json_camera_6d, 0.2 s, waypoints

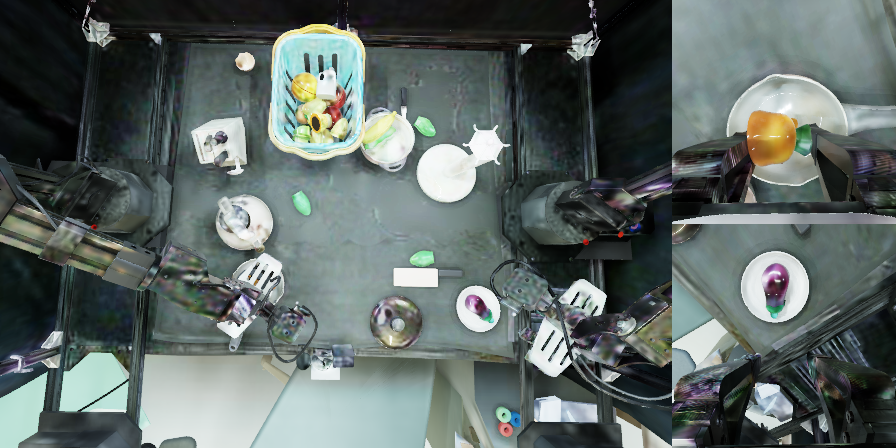R 356 180 560, 3 21 98, 64 -76 14, 38. L -153 135 634, 3 15 99, -53 84 -11, 32. Camera 717, 1 -10 -99
{"right": {"position": [0.356, 0.180, 0.560], "rotation": [-0.767, -0.622, 0.155, 0.641, -0.755, 0.139], "gripper": 0.038}, "left": {"position": [-0.153, 0.135, 0.634], "rotation": [0.849, 0.517, -0.110, -0.527, 0.842, -0.112], "gripper": 0.032}}

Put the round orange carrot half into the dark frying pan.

{"right": {"position": [0.356, 0.180, 0.560], "rotation": [-0.767, -0.622, 0.155, 0.641, -0.755, 0.139], "gripper": 0.038}, "left": {"position": [-0.151, 0.142, 0.653], "rotation": [0.840, 0.531, -0.117, -0.542, 0.834, -0.103], "gripper": 0.000}}
